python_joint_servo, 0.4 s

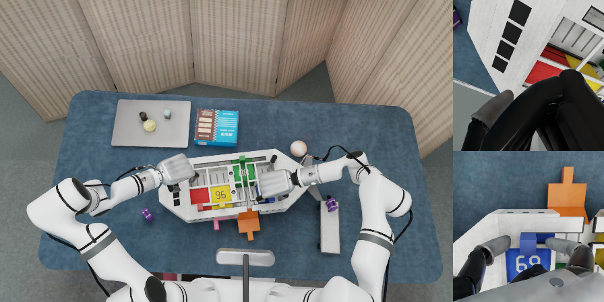R joints 70 -76 -7 -54 -145 70 35, 332 -101 149, -17 -3 -99, -16 99 0, 42, tips 2 93 129, -7 130 147, -14 80 85, -30 80 74, -46 82 67. L joints -66 -51 21 -99 100 56 -7, 351 186 204, -25 -20 -95, 56 -83 2, 34, tips 8 94 125, 27 125 145, 22 86 74, 40 82 70, 57 84 61. Camera -16 50 1337, 40 0 -92, 3 -100 1
right.servo_j([1.214, -1.330, -0.121, -0.944, -2.533, 1.230, 0.610])
right.gripper.move(0.042)
right.move_thumb(0.002, 0.093, 0.129)
right.move_index(-0.007, 0.130, 0.147)
right.move_middle(-0.014, 0.080, 0.085)
right.move_ring(-0.030, 0.080, 0.074)
right.move_little(-0.046, 0.082, 0.067)
left.servo_j([-1.146, -0.887, 0.370, -1.733, 1.745, 0.973, -0.123])
left.gripper.move(0.034)
left.move_thumb(0.008, 0.094, 0.125)
left.move_index(0.027, 0.125, 0.145)
left.move_middle(0.022, 0.086, 0.074)
left.move_ring(0.040, 0.082, 0.070)
left.move_little(0.057, 0.084, 0.061)

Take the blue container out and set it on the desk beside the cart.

right.servo_j([1.211, -1.329, -0.123, -0.948, -2.533, 1.231, 0.608])
right.gripper.move(0.000)
right.move_thumb(0.003, 0.100, 0.118)
right.move_index(-0.008, 0.117, 0.144)
left.gripper.move(0.040)
left.move_thumb(0.008, 0.095, 0.124)
left.move_index(0.027, 0.124, 0.145)
